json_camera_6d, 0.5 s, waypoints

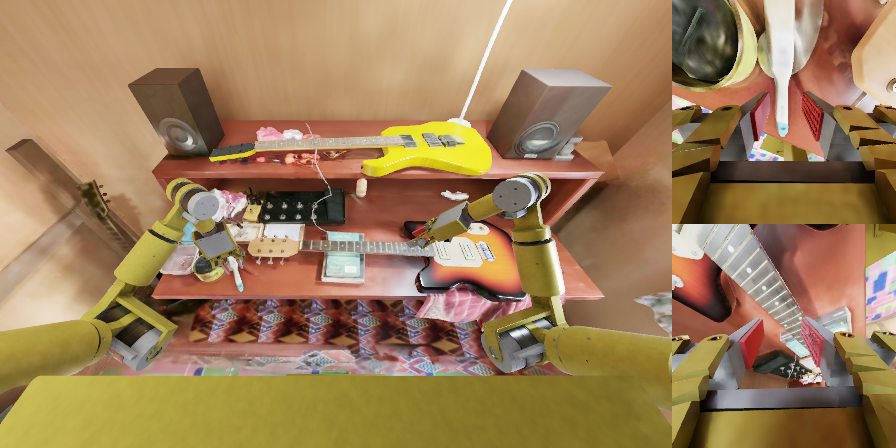R 262 49 766, -41 36 84, -58 61 -54, 43. L -358 150 800, 1 65 76, 88 -36 31, 37. Base. Head 0 49. Camera 752, 0 -66 -75
{"right": {"position": [0.262, 0.049, 0.766], "rotation": [0.706, 0.707, 0.041, -0.578, 0.609, -0.543], "gripper": 0.043}, "left": {"position": [-0.358, 0.150, 0.800], "rotation": [-0.474, -0.664, 0.578, 0.880, -0.363, 0.305], "gripper": 0.037}, "base": [0.000, 0.000, 0.000], "head": [0.000, 0.851]}

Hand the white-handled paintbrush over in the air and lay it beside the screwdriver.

{"right": {"position": [0.262, 0.050, 0.766], "rotation": [0.707, 0.706, 0.040, -0.578, 0.609, -0.544], "gripper": 0.045}, "left": {"position": [-0.359, 0.171, 0.822], "rotation": [-0.465, -0.667, 0.582, 0.885, -0.356, 0.298], "gripper": 0.036}, "base": [0.000, 0.000, -0.001], "head": [0.000, 0.849]}
